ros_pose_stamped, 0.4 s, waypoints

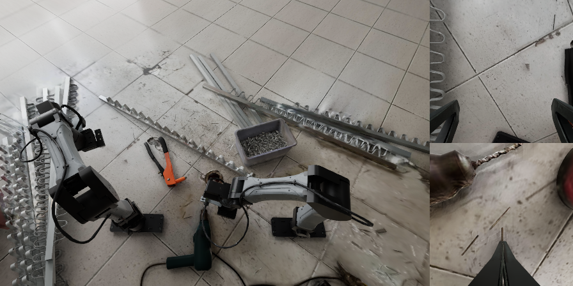R 63 -30 26, 3 14 -99, 97 -25 0, 1. L 225 480 192, 21 10 -97, 43 -90 0, 97. Camera -154 0 911, 50 2 -87, 3 -100 0
right_pose: {position: {x: 0.0633, y: -0.0301, z: 0.0260}, orientation: {x: -0.787, y: -0.612, z: -0.056, w: 0.044}}
right_gripper: {position: 0.0006}
left_pose: {position: {x: 0.2249, y: 0.4798, z: 0.1924}, orientation: {x: -0.968, y: -0.220, z: -0.116, w: 0.027}}
left_gripper: {position: 0.0974}

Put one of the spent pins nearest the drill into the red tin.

right_pose: {position: {x: 0.0920, y: -0.0183, z: 0.0950}, orientation: {x: -0.785, y: -0.614, z: -0.063, w: 0.049}}
right_gripper: {position: 0.0000}
left_pose: {position: {x: 0.2249, y: 0.4798, z: 0.1923}, orientation: {x: -0.970, y: -0.213, z: -0.116, w: 0.027}}
left_gripper: {position: 0.0982}
